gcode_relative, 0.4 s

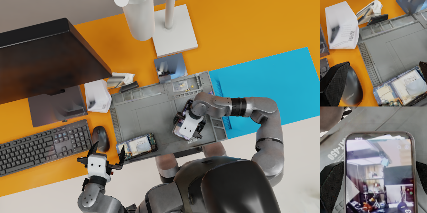R 151 9 32, -42 38 -82, 68 73 -1, 80. L 165 276 169, 74 -32 -59, -39 -92 0, 82. Camera 183 100 801, 10 -2 -99, -25 -97 0

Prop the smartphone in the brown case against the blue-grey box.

T1 G91 G1 X38.8 Y2.8 Z13.5 A5.5 B3.3 C-21.7 S38.1
